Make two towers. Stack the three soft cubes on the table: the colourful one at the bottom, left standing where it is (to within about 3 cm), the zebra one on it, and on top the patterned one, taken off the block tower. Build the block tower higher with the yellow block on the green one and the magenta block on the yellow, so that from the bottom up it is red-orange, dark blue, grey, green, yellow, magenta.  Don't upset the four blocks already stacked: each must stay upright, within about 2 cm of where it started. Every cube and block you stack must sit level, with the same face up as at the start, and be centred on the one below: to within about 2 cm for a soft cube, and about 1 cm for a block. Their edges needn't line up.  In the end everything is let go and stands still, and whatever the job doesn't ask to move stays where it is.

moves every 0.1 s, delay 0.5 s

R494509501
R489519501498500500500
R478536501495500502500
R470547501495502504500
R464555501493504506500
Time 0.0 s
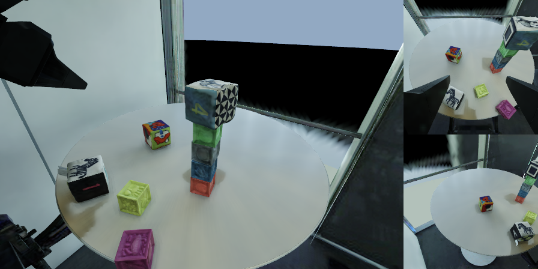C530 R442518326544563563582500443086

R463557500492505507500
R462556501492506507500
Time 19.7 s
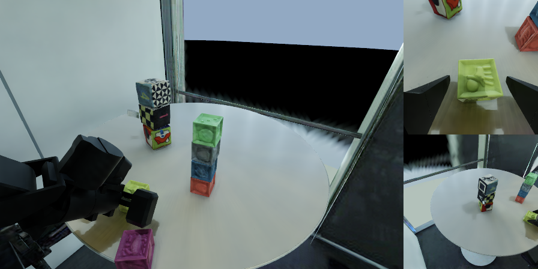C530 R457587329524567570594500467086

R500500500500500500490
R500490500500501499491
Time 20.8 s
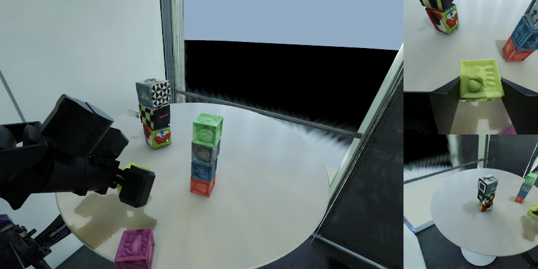C530 R459569330530567568592500460046

R515463505500507500490
R512475503500505500490
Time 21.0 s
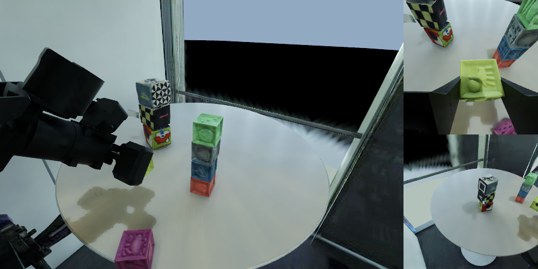C530 R461556331536567565587500451046

R506490502
R502497501
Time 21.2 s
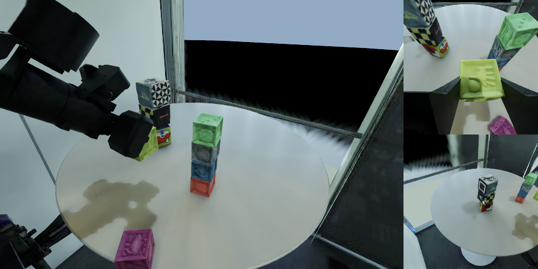C530 R466540332544567559580500441046

hold
hold
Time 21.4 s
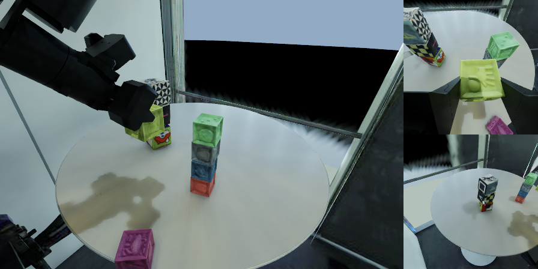C530 R469531333547567557577499436045

hold
hold
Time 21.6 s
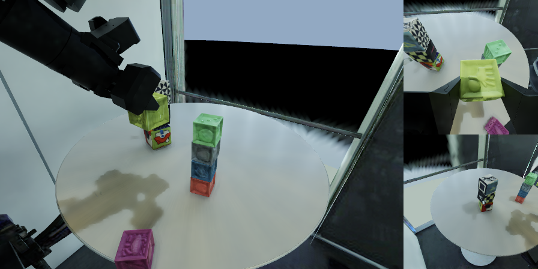C530 R471529334548567556576500435045

R512499504
R523497508
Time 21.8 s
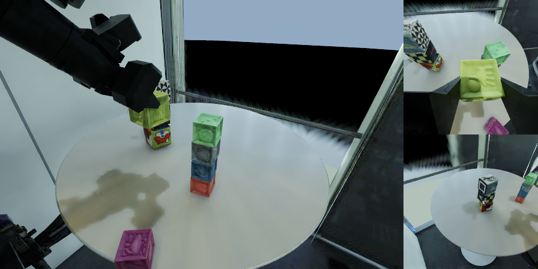C530 R471529334548568556576500435045

R540496514
R550495519
R551497520
R547500518
R532504513
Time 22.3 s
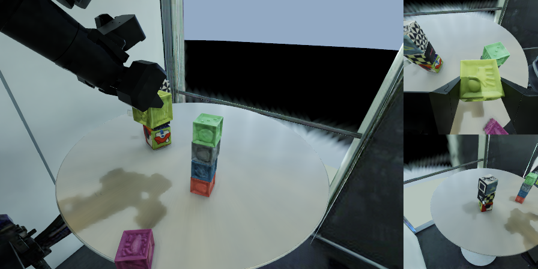C530 R474529335549568556575500434045

R519506508
R508509503
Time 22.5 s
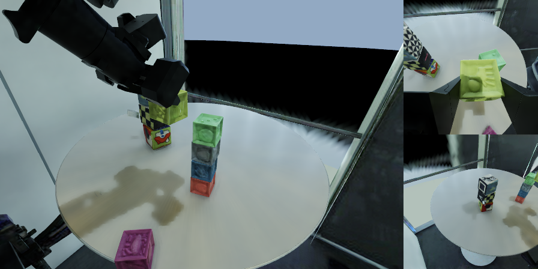C530 R485528339548568556575500434045

R502510502
R501507500
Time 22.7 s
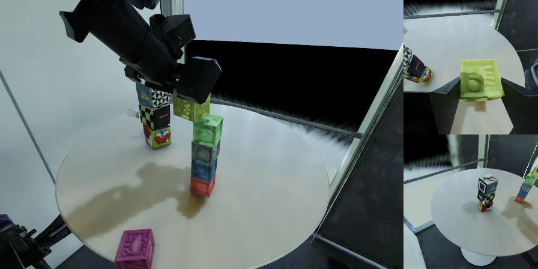C530 R493528342548568555575500434045

R500502500
hold
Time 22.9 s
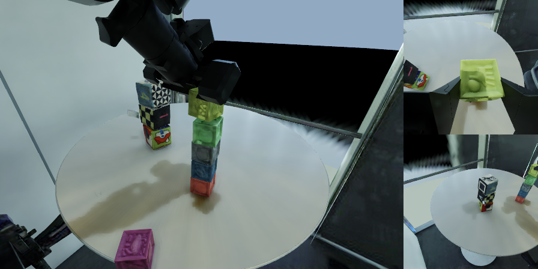C530 R499530344548568555575500434045

hold
hold
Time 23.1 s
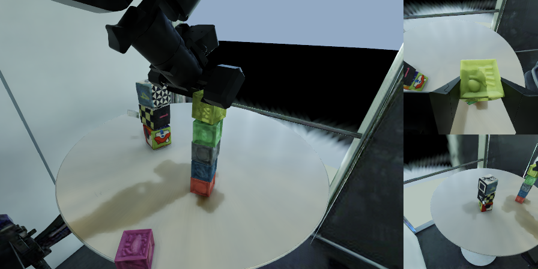C530 R500532344548568555575500434045

R500500500500500499540
R500500500500500499540
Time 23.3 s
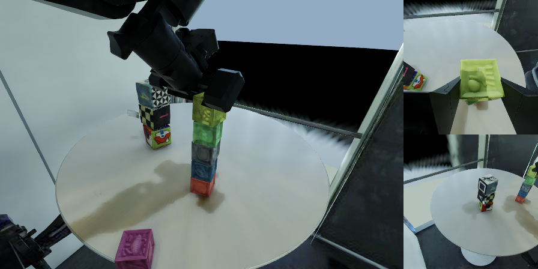C530 R500532344548568556575500434045

R500500500500500500530
R500500501500500500509
hold
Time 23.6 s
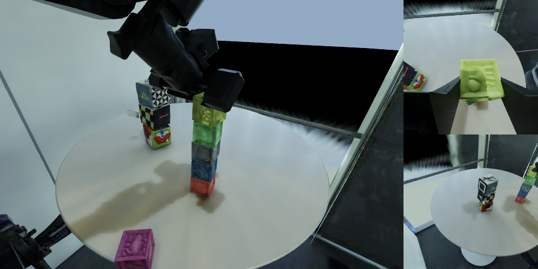C530 R500533344548568555575500434045

hold
hold
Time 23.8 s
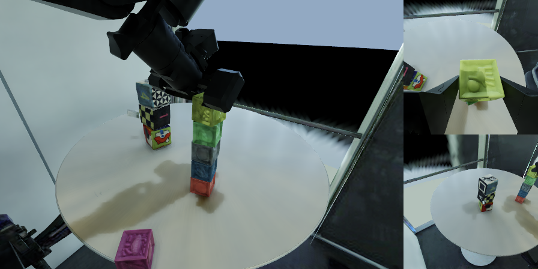C530 R500533344548568556575500434066

hold
hold
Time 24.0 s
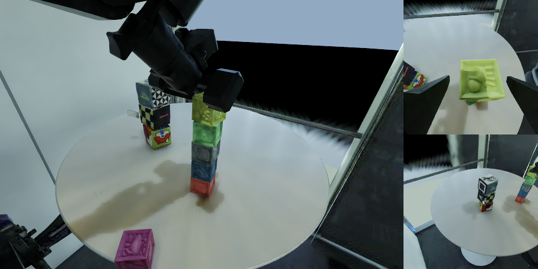C530 R500532345548568556576500435087

R492500491
R484500481
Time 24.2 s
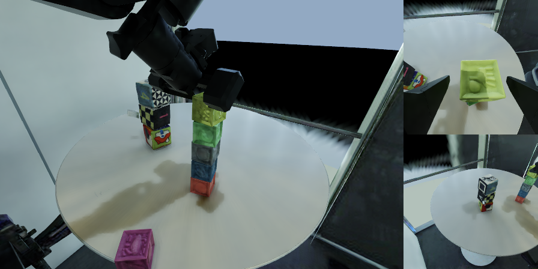C530 R500532345548568556576500435087

R471506466501504500500
R463511455502508499500
R460524452502512498500
R461534453502516498500
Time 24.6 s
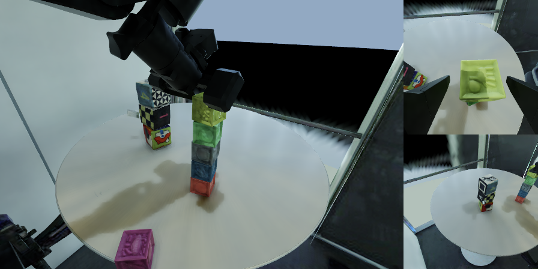C530 R499533344548568556576500435087

R464543456503518498500
R466547457503519498500
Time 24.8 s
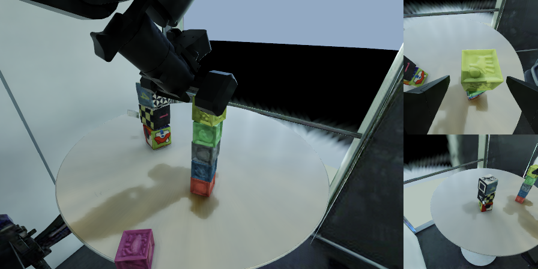C530 R494533337549567555575500434087

R469550459503519498500
R470552461503519497500
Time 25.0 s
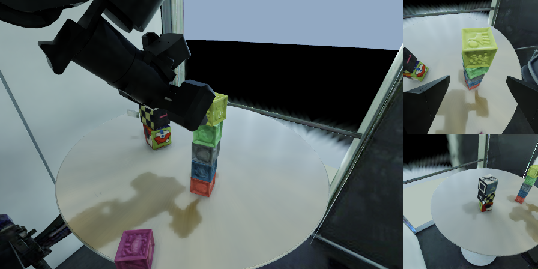C530 R485536328554566552569500428087

R475550465502517498500
R479548469501515498500
